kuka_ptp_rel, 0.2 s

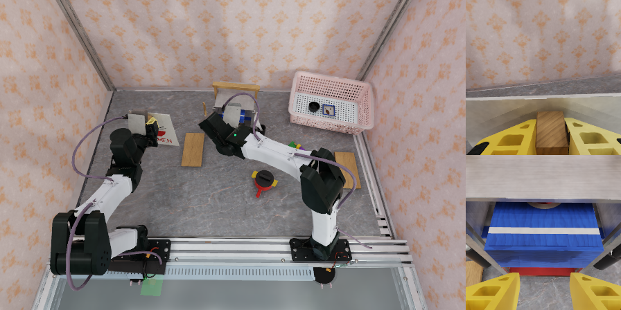R joints 52 110 91 -34 45 42, 388 -4 197, 82 -10 -56, -12 -99 1, 37. L joints 3 67 30 29 7 1, 386 281 230, 98 -13 -15, -13 -99 0, 18. Camera -165 -1 939, 50 -1 -86, 0 -100 1

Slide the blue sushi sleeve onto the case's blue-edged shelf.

R: PTP_REL {A1 -1.20, A2 1.27, A3 1.56, A4 0.41, A5 -0.72, A6 -1.22}
R: GRIP(35.8)
L: GRIP(0.0)
